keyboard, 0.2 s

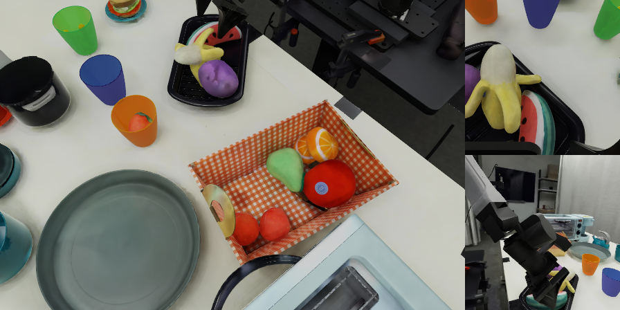R -39 506 582, -57 74 -36, -62 -10 78, 70. Camera 556, 1 89 46, 100 -1 0

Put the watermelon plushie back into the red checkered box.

> a1 f7 s2 x1
